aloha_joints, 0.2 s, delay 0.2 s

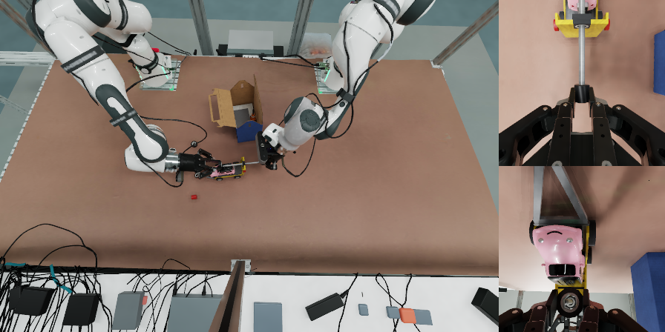R joints 1 41 22 -104 69 131 45, 557 -115 99, -11 86 -50, -99 -13 0, 32. L joints -24 31 -12 -108 -16 150 60, 537 96 102, 3 -32 -95, -99 -13 1, 20. Camera 839 28 932, -32 0 -95, -2 100 1
[-0.419, 0.535, -0.202, -1.892, -0.271, 2.615, 1.050, 0.23, 0.014, 0.720, 0.391, -1.818, 1.209, 2.288, 0.778, 0.36]

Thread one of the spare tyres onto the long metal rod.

[-0.419, 0.535, -0.201, -1.892, -0.271, 2.615, 1.050, 0.00, 0.033, 0.742, 0.392, -1.786, 1.213, 2.300, 0.792, 0.00]
